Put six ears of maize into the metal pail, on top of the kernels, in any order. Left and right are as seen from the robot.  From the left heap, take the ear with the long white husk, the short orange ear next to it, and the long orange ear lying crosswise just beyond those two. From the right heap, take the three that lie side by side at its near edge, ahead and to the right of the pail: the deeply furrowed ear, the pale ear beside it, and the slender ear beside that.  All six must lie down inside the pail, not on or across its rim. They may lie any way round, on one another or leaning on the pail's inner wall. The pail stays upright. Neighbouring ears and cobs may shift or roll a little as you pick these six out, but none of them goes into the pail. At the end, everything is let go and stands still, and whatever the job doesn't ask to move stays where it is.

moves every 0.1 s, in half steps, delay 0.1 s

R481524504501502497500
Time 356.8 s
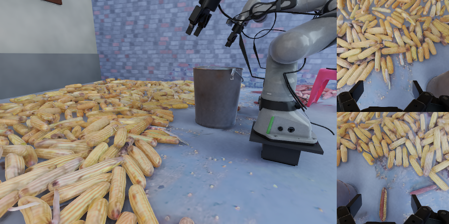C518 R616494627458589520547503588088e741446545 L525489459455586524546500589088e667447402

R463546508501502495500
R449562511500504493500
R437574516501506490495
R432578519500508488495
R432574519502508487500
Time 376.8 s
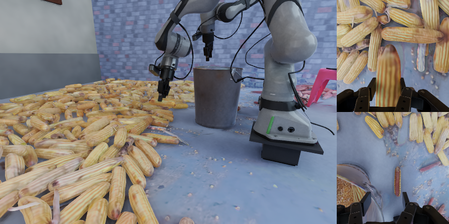C518 R572515583516594529545467583060e678420569 L493566486478593469527536589046e575430443

R449540587 L572416500494504494490
R451546586 L572416500494504494490
R453550585 L572418500493504492490
R456556583 L573418502493506492490
R458558582504498502500 L574418503493506492490
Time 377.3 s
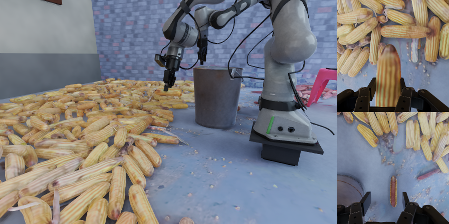C518 R566523598516595529546468583060e670421574 L501553491478593470530536589046e587425442

R461560580505498504500 L575420505494506494490
R463564579505498504500 L575420505494506494490
R466566580504496502500 L575420505494506494490
R466566577504496502500 L574422503495506491490
R466568577 L572422504495506491490
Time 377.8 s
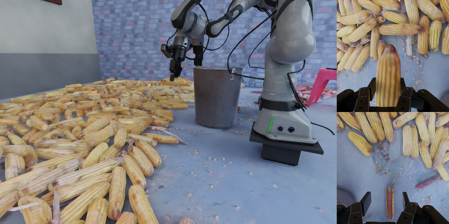C518 R561534612514595529547468582060e663424580 L509541496478593470533536587046e599421442

R465568578 L573422506495506491490
R466568577505496501500 L571424507496506493490
R465570578505496501500 L574424512496506493490
R465570578 L575424514497506490490
R464570577 L576426516497504490490
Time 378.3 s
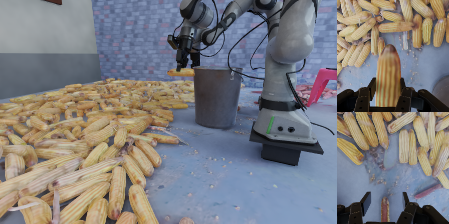C518 R558545626514595529547468582060e655428587 L518529500478593471536536586046e610420440

R464570577 L576432516497504490490
R464572577 L581438515497506490490
R464572577 L582442514497506490490
R465572578504496502500 L585448515497506490490
R463574579504496502500 L587452514497504490490
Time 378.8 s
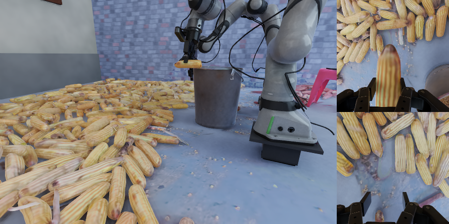C518 R555557639514595529547468582060e647434594 L528518505478593471538535586046e618420438

R465574578504496502500 L588456511497504490490
R465576576505496501500 L589462510497504490490
R467578575505496501500 L593468508498504492490
R468580572505496501500 L594472510498504492490
R470584568505494501500 L596476506498502492490
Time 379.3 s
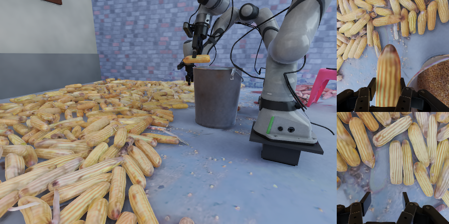C518 R551569652513595528548469582060e639442602 L540512510478593472541535584046e625421435

R474588566505494501500 L598482505496500493490
R475586561505494501500 L593486501496500493490
R478566545504494500500 L575490498497498495490
R482560536506494499500 L566494494497498495490
R484550528507494500500 L559496491497496495490
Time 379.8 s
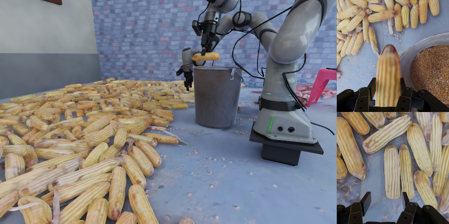C518 R550583662513595528549470582060e633451608 L552510513478594472543535583046e630421433

R486546524507494500500 L558498489496496493490
R489544520507494500500 L556500488497496495490
R489538518507494500500 L553500488497498495490
R488534516507494500500 L549500488497498495490
R488530516507496500500 L547500484497498495490
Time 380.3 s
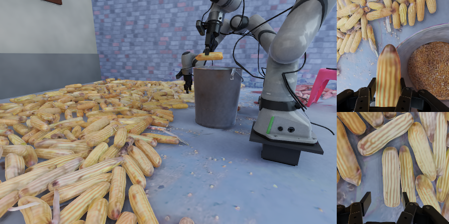C518 R550589665512595528548470582060e631456611 L557509515478594472543535584046e631422432

R490528515507496500500 L544500484497496495490
R490526515507496500500 L544500484497496495490
R489526513507494500500 L544500484497496495490
R490520511507494500500 L539500484497498495490
R491516508507494500500 L534500483497498495490
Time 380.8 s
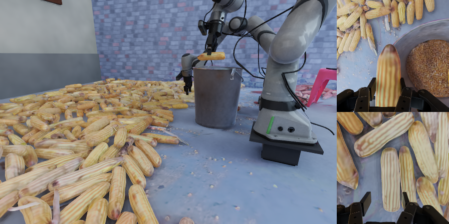C518 R550593667512595528548470582060e630458612 L560509515479594472543534584046e633422432

R491512508505496501500 L531502482497498495490
R490510506505496501500 L528502481497498495490
R491508505507496500500 L528502481497498495490
R491510505506496499500 L523500484
R493510504504496500500 L515498489
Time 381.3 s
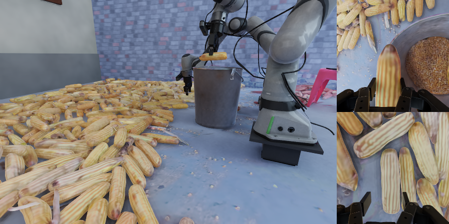C518 R549593668512595529548469582060e629459612 L563510514480594472542534584046e634422431

R494508501 L508498493
R496504500
hold
hold
L497502502
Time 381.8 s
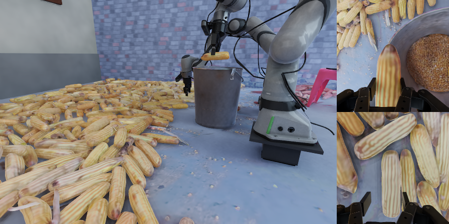C518 R548595668512595530546468583060e628460612 L565509513480594471542535584046e636423430

L497500502
L497500502
L497500502
L497500502
L497500502
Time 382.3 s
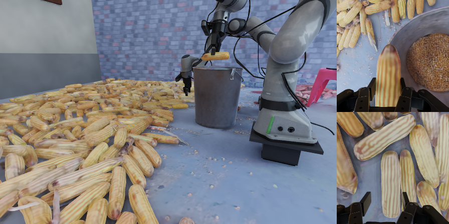C518 R548595668511595531547468582060e628460611 L565509513481594471543535583046e636423430

L497500502
L498500504
L498500504
L499500505
L500500504
L499500505
L499498505
L499498505
L499498503
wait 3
R499518510 L505528509
R497538523 L510556517
R494552529500498500500 L513574522
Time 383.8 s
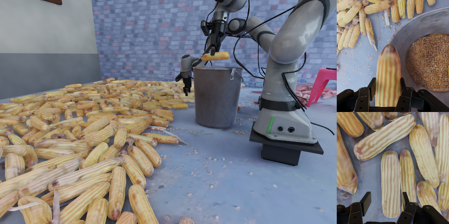C518 R548595668512595531547468582060e628461612 L565510514481594471543534583046e635423431

R491562533 L514596520
R487564533 L513606514
R483558531 L507600508
R483550526 L503600501
R482544524 L498600497499498505490
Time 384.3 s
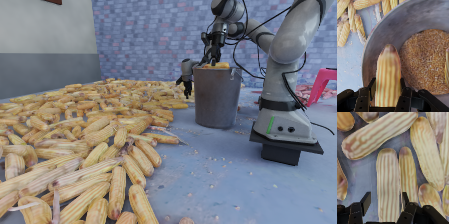C518 R550603671513594530547467582060e626466614 L568525517484595472544533584046e629421435

R483538522 L496594493498498508490
R484534521 L496598493498498508490
R483530519 L499602494498500508490
R485526518 L499598494500500507490
R484524516 L500600493500500507490
